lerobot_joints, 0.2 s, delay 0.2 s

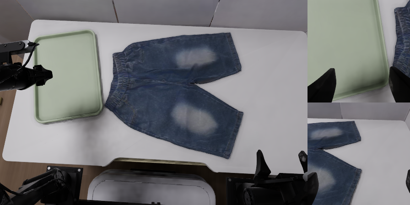R joints 6 -2 -28 -7 61 4, 113 -317 275, 89 0 -46, 2 -100 4, 100. L joints 25 80 -57 -27 55 31, 312 364 215, 43 -20 -88, 6 -97 25, 58. Camera 71 2 858, 27 2 -96, 6 -100 0
{"right_j1.pos": 6.2, "right_j2.pos": -1.8, "right_j3.pos": -28.3, "right_j4.pos": -6.8, "right_j5.pos": 61.2, "right_j6.pos": 3.8, "right_grip.pos": 100, "left_j1.pos": 25.5, "left_j2.pos": 79.7, "left_j3.pos": -57.2, "left_j4.pos": -26.5, "left_j5.pos": 55.2, "left_j6.pos": 30.6, "left_grip.pos": 58}

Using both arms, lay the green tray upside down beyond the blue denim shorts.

{"right_j1.pos": 6.2, "right_j2.pos": -1.8, "right_j3.pos": -28.3, "right_j4.pos": -6.8, "right_j5.pos": 61.2, "right_j6.pos": 3.8, "right_grip.pos": 100, "left_j1.pos": 30.2, "left_j2.pos": 91.9, "left_j3.pos": -61.9, "left_j4.pos": -30.9, "left_j5.pos": 53.7, "left_j6.pos": 35.7, "left_grip.pos": 50}
